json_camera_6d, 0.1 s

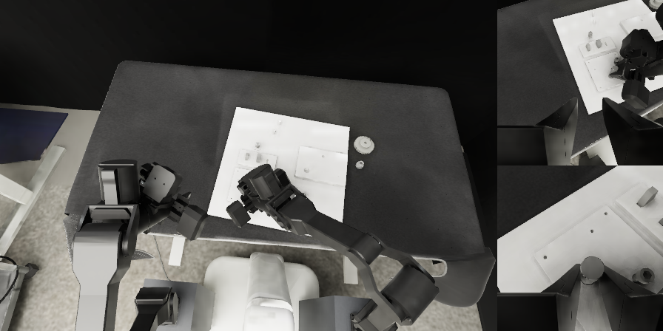R 0 76 865, -42 -11 90, 77 -57 29, 13. L -143 59 652, 35 -21 91, 85 49 -22, 22. Camera 854, 2 -43 -90
{"right": {"position": [0.000, 0.076, 0.865], "rotation": [-0.481, -0.813, -0.328, 0.769, -0.571, 0.288], "gripper": 0.013}, "left": {"position": [-0.143, 0.059, 0.652], "rotation": [0.396, -0.848, -0.352, 0.847, 0.485, -0.216], "gripper": 0.022}}

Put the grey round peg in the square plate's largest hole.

{"right": {"position": [0.000, 0.077, 0.867], "rotation": [-0.482, -0.813, -0.327, 0.767, -0.572, 0.290], "gripper": 0.007}, "left": {"position": [-0.143, 0.059, 0.652], "rotation": [0.396, -0.848, -0.351, 0.847, 0.485, -0.216], "gripper": 0.022}}
